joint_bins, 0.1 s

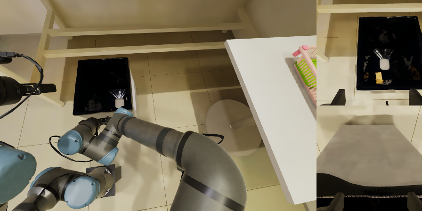R joints 146 -70 108 -146 -116 232, 334 246 -221, 49 0 -87, 0 100 0, 87. L joints 72 -126 111 -101 -80 -16, 373 345 80, 49 0 -87, 0 -100 -1, 88. Camera 112 -12 512, 34 -10 -93, -13 -99 6

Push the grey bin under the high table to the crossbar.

128 136 131 117 128 127 253 128 128 128 128 128 128 255
